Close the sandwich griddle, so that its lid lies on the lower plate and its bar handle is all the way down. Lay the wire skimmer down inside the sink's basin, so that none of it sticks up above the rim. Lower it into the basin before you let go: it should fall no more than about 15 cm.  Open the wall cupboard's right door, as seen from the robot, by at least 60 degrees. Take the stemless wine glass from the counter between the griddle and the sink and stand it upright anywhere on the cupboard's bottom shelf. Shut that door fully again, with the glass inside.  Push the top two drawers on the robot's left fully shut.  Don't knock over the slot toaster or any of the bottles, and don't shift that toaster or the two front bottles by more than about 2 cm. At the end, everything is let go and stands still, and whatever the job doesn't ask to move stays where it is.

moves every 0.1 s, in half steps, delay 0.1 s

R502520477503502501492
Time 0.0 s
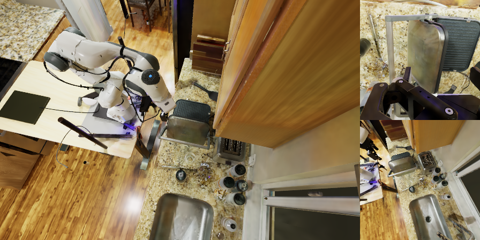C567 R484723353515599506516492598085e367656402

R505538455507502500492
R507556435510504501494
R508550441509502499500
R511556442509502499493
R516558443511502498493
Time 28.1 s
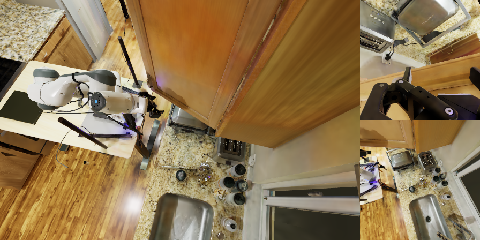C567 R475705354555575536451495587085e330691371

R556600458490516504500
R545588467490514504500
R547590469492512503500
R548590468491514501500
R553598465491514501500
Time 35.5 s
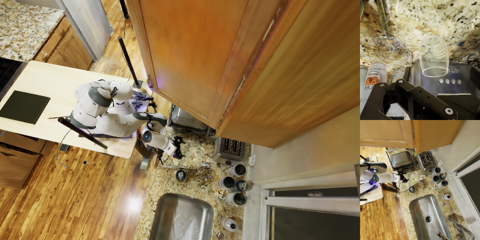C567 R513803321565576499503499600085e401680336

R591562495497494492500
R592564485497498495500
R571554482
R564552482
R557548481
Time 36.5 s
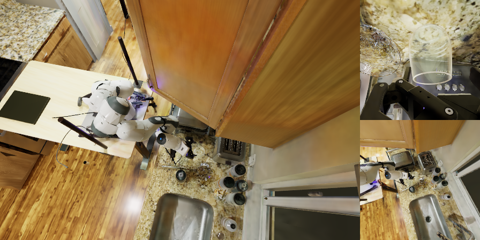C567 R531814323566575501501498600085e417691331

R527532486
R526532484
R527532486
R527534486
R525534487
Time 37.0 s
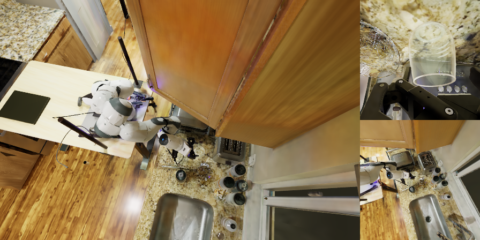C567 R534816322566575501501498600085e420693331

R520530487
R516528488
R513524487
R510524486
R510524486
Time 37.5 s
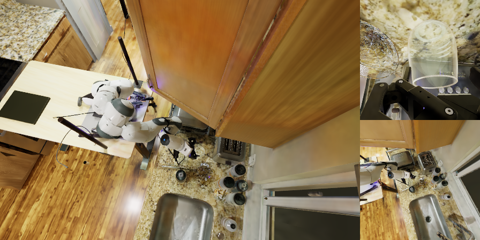C567 R536816322566575501501498600085e421695330

R509524488
R510520489496500498460
R509514495496498498460
R505508497499498498460
R501504497500498500460
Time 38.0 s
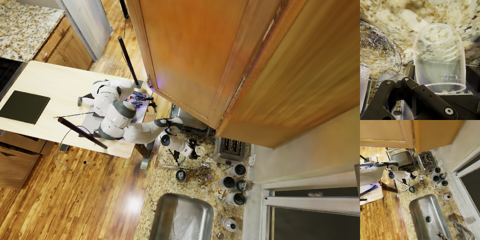C567 R537819321567574499501500600074e423697330

R497504499500500500460
R495504503501500502460
R495504503
R495504503
R495504503
R495504503
R495504503
R495504503
R495504503
R495504503
R495504503
R495504503
R495504503
R495504503
R486480504
R479456504
R459416502
R438378503501496502490
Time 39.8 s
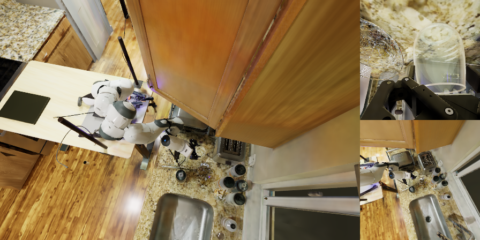C567 R538817320568573499502500600074e420695330

R414348506
R417382511500494507490
R405384517499494510490
R398386525500494512490
R390372528502494511490
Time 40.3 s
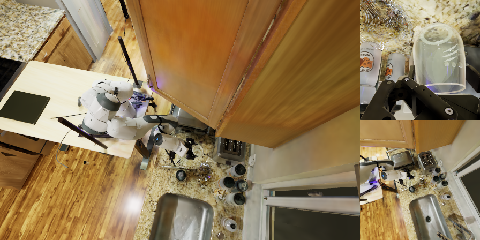C567 R530796317570571499501500600074e405683334

R377368525501496513490
R366376522500496514490
R362388524501498516490
R366400527502498518490
R371406531503498517490
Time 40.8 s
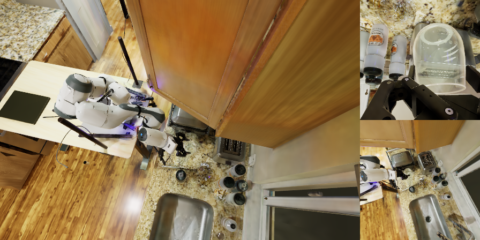C567 R512764315571570501499501600074e375670351

R377406534504498514490
R383404542506498513490
R385400550508498509490
R386398559507498507490
R386400566507500507490
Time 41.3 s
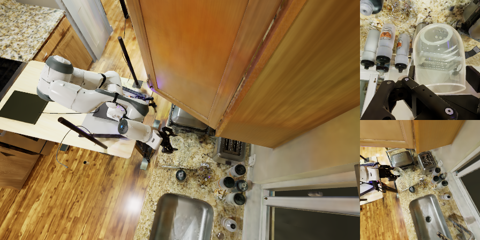C567 R495743315569573500498502600074e353668371

R385404576508502509490
R386408582508502509490
R389416590507504512490
R391420593507506512490
R394424599507508512490
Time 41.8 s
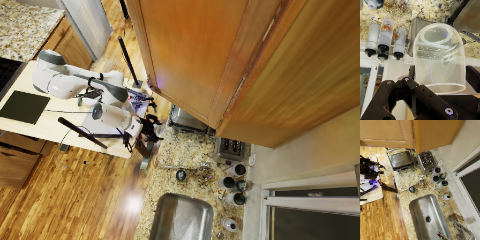C567 R476717323569572501497502600074e333680389

R396426602508510514490
R401430606508512514490
R405434608509514515490
R410440612508516516490
R411446614508518516490
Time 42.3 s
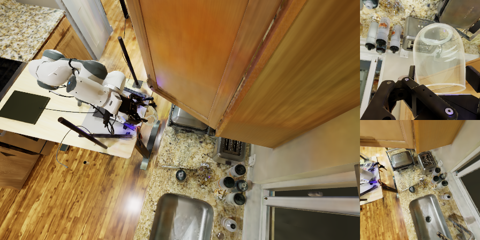C567 R457694342570572498500502600074e322697406

R416450615509520518490e498542584
R419454616509520518490e505532584
R427456618509522518490
R436458620509524518490
R454468608509526518490
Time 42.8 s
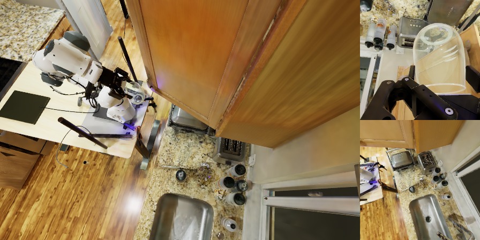C567 R444678362569572495505502600074e320706417

R471480593509526518490
R482488582512524519490
R493504556512522519490e527474547
R506508555512524519490e531470549
R516508560512526519490
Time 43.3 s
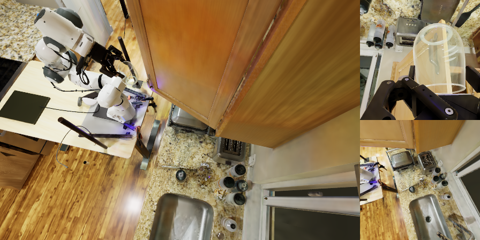C567 R437666382569572490512502599074e322709425

R524506570511528517490
R524512554509526518490
R539518548509528518490
R555524546512528519490
R569526551512530519490
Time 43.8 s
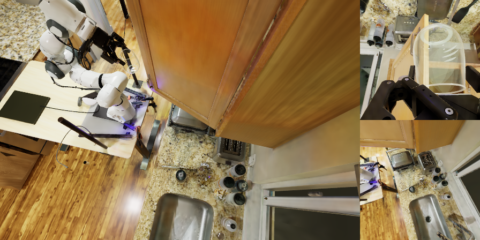C567 R439662395569571485518503598074e324708431

R563528534511528517490
R575530526509528515490
R585532520510528513490
R599536523509530511490
R587536512509528511490
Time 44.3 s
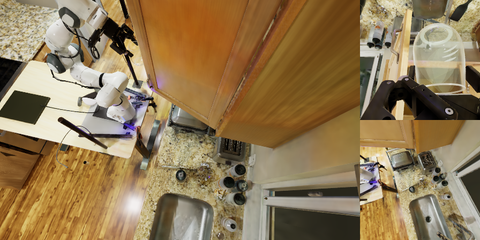C567 R449662407567572481525503597074e328705436

R591540507509528511490e543446528
R596544504511528510490e546444525
R606548507511526510490
R593546499511524510490
R596548492509526511490
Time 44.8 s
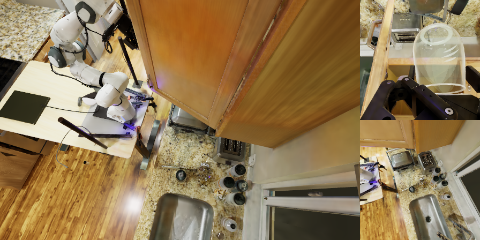C567 R462664415566571476532503595074e333701441

R601548489508526509490
R611550490510528508490
R597548485511526510490
R599548481509526511490
R604548478511524510490
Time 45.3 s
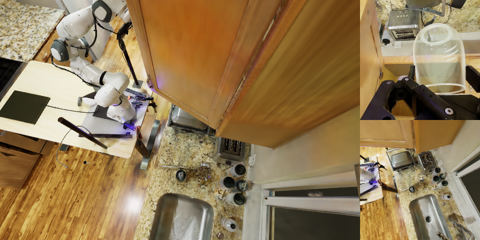C567 R476668419565571472537503593074e339696445

R612548480510524508490
R597548475510524508490
R599548469511524510490
R602548467511524510490
R611550467511524510490
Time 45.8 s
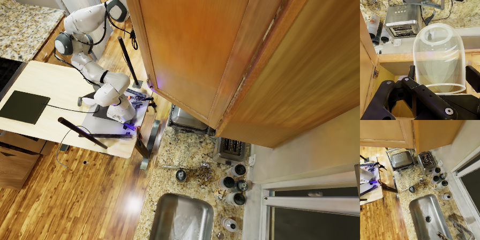C567 R493670422564570469542503591074e349689449

R597548463511522510490
R600550459511522510490
R602550456511522507490
R611550455511522507490
R595548455511522507490
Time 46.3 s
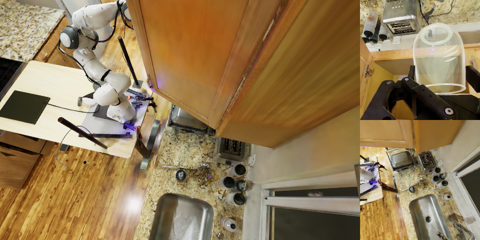C567 R507672422563570466545503589074e359683452

R597548452512522509490
R599548448512520509490e596440488
R607550445512520509490
R591548446512520509490
R594548439511520507490
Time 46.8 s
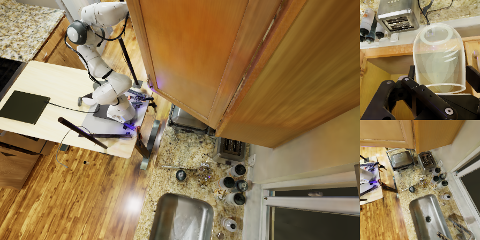C567 R524675421562570465548502588074e373676453

R597546436510520508490
R599546432510520508490
R585544433510520508490
R578540433510520508490
R568538435510520508490
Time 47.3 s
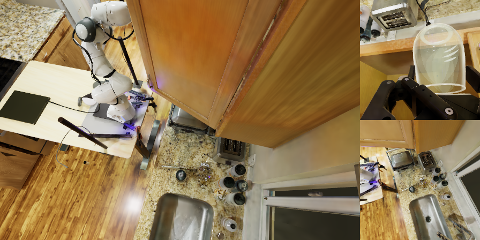C567 R537678418561571464550502587074e384672452

R560538437509518506490
R552536440509518506490
R543536440509518506490
R537536442509518506490
R532534442509516506490
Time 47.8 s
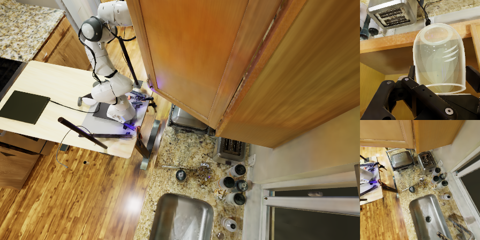C567 R546679415560571463551501586074e393669449

R530534442508516505490
R527534441508516505490
R527536441509518506490
R524536443509518506490
R517534445509518506490
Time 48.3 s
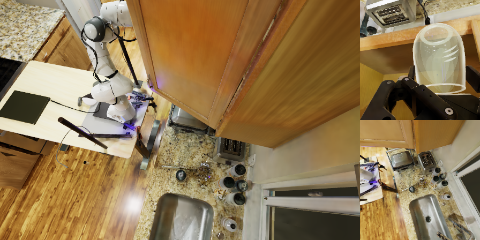C567 R550679414559572463551501586074e397668448

R511532446508516505490
R507532446508516505490
R505532447508516505490
R504534446509516506490
R504532453506514506490
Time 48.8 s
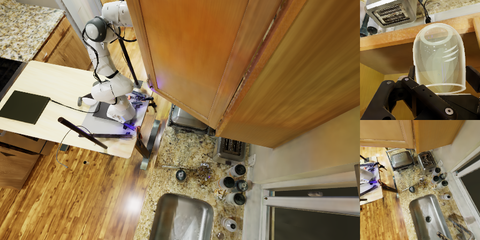C567 R552680413559572462553501585074e399667447

R501526467506510506490
R498516485505506504490
R496508500
R493502507
R493500507
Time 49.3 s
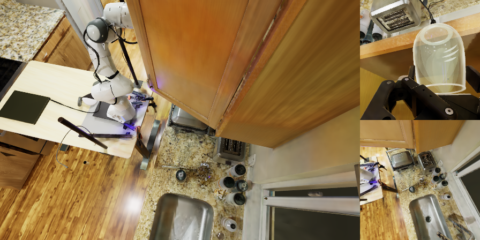C567 R553684407555575462557499582074e401665445

R493496507
R493494504
R494494501
R496496498
R496496498
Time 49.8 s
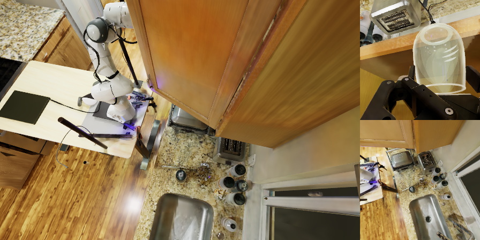C567 R552684408555575462557500582074e401666445

R497496495
R497498495
hold
hold
hold
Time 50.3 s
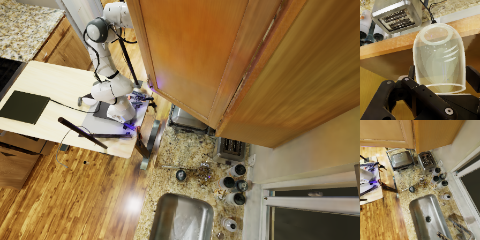C567 R552683407555574462558500582074e401666445

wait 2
R526502484
R550502467
R558502461
R578500454
R591494453
R586490461501494497490
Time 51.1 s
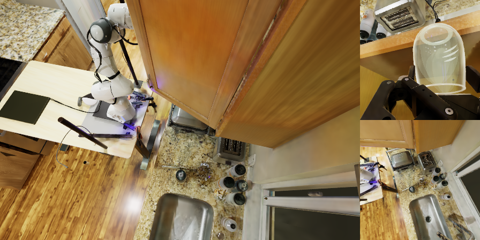C567 R557685402552575460560501580074e407666444

R591486460501494494490
R594484458501492494490
R583484467501492494490
R580486467501492494490
R575486470501492494490
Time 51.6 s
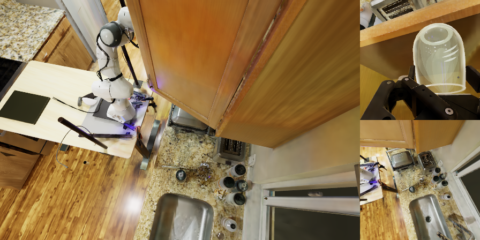C567 R569686393552575459560502580074e420665438

R566484478501492494490
R555494482501492494490
R544500491501490494490
R536504497501490494490
R530504503501490494490
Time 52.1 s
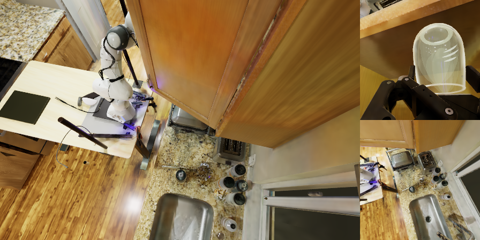C567 R577690388551576459561502579074e427666434

R525504503501490494490
R523504502500492493490
R520508502500492493490
R519512500500492493490
R517514501501492494490
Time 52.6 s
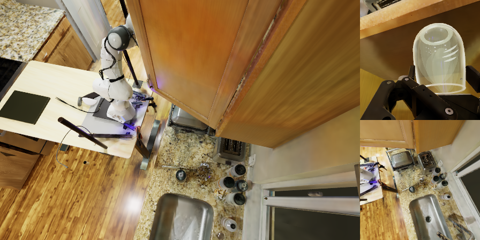C567 R578692388551575459560502580074e428667434

R517508504501492494490
R515508505501492494490
R515508505502492496490
R513508506502492496490
R513508506502494496490
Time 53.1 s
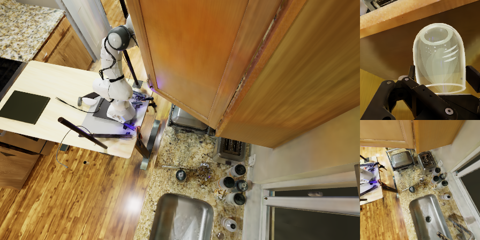C567 R578692388552575459560502580074e428667434

R513508506502494496490
R510508505502494496490
R507508503
R504508502
R501508502
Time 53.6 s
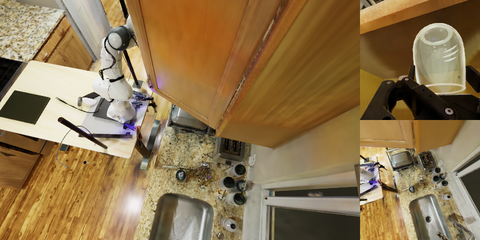C567 R580692388555573460558500581074e428667434

R499508503
R498508501
R498504501501500502514
R498500501500500500512
R498500501500500500512
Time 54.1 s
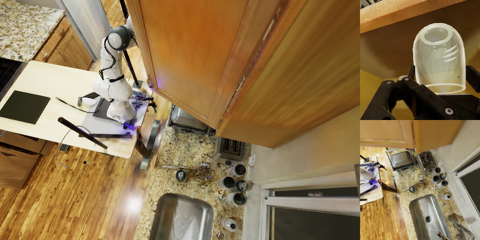C567 R580693388555574461558500582080e428667434

R498494501499500498505
R488472507
R477454516
R463438523
R451432528
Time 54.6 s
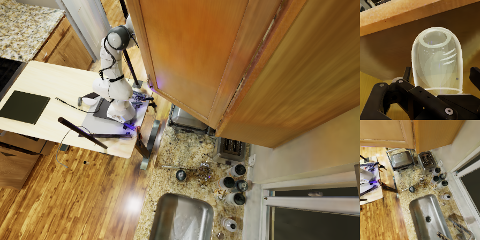C567 R579692390556573461557500582085e426666435

R431426536
R414422544
R415434541
R424448533499506503500
R438466517497506502500
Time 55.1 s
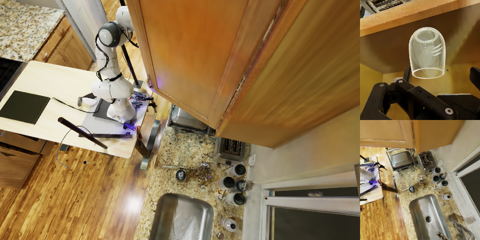C567 R568680400558573464555498584085e416664437

R448474507495508503500
R455476500494510501500
R458476498494510501500
R460474496493510500500
R460474496493510500500
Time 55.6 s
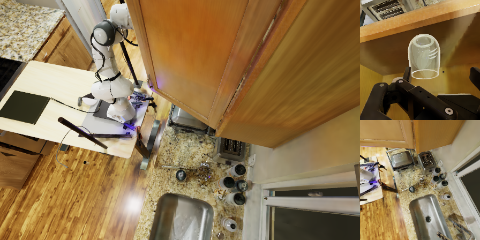C567 R564679403558574465554497584085e411663439

R461474498494510501500
R461474498494510501500
R466476495494510501500
R471478492494510499500
R475480490494510499500
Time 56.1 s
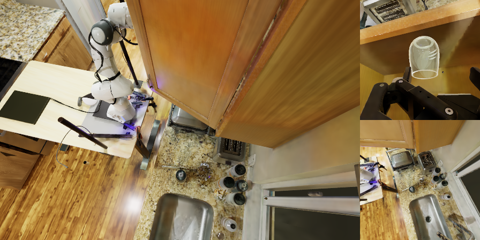C567 R561678405557574465554498584085e409663440

R477480489496510500500
R479480489494510499500
R479478489494510499500
R480482491496510500500
R485488495497508499500
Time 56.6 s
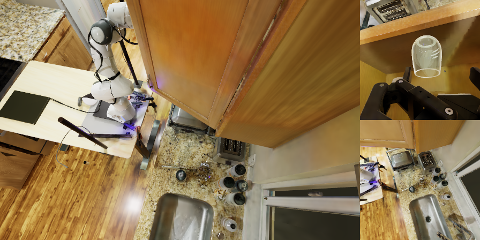C567 R559676404557574463555499583085e408664441

R493492497
R499496498
hold
hold
hold
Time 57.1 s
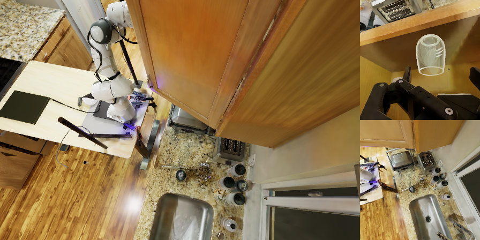C567 R557675404556573460558500581085e407664442

hold
R476494510501496502471
R447488521501494502471
R423484531500492500475
R432492528498492501485
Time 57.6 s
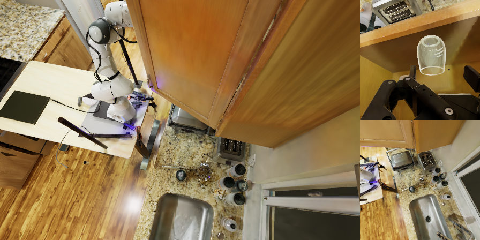C567 R553673405556573461558499582062e403664442

R426496525496490500467
R420498519496488500472
R409498516497486502472
R426500513498488501479
R423500512498486501461
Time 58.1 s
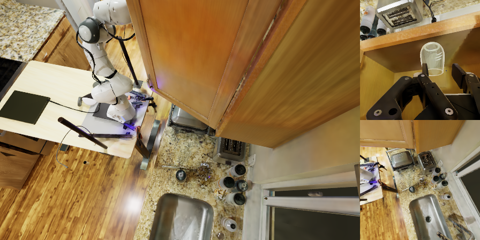C567 R539669409557573463554500584029e390665444

R419500513498484501471
R407498513498482501472
R425502511498484501482
R421500513497484499492
R419502513497484499500
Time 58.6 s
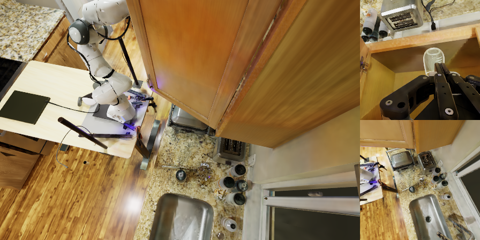C567 R525667411559573466549501587000e377669446

R409500512498482501500
R426502510498484501500
R424502510498482501500
R421502509498480501500
R413500507498478501500
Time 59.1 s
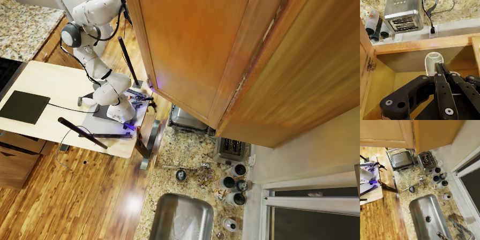C567 R510664412561573469544502590000e365673446

R430502508500482500500
R427502508500480500500
R423504505500478500500e429536480
R414502502499476498500
R431504503499480498500
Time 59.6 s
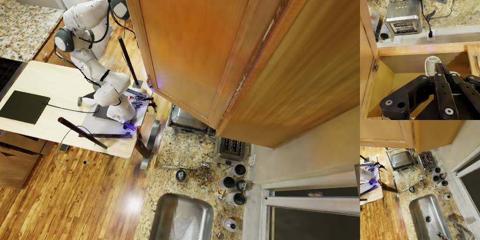C567 R495661412563573474537502593000e354679443

R429506499499478498500
R424506495497478499500
R415504489496476500500
R433504490496480500500
R431504487496478500500
